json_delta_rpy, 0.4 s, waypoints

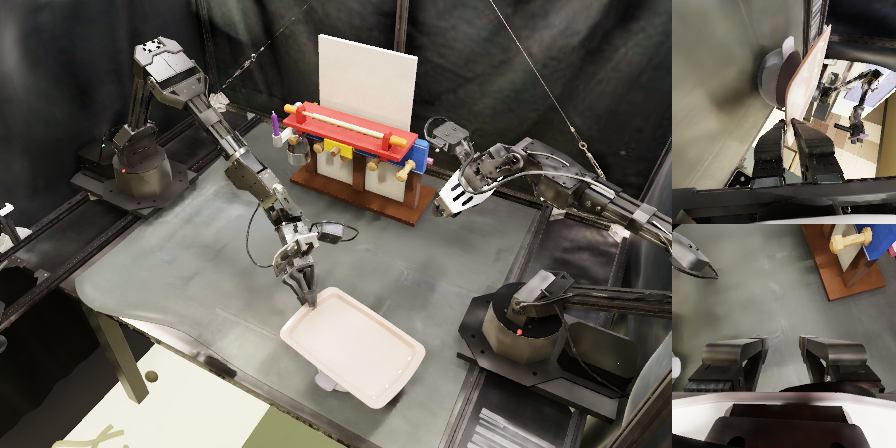R 64 -266 214, 18 55 -82, 96 -28 2, 29. L -175 -122 101, -51 -72 -47, -10 -50 86, 6. Camera -682 -461 855, 64 36 -68, 49 -87 0

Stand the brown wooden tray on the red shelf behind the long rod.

{"right": {"position": {"x": -0.1, "y": 0.2, "z": 0.0}, "rotation": {"roll": 0.0, "pitch": 0.1, "yaw": 0.0}, "grip": 0.49}, "left": {"position": {"x": 77.9, "y": 38.3, "z": 113.8}, "rotation": {"roll": -12.3, "pitch": -12.5, "yaw": -3.2}, "grip": 0.00}}
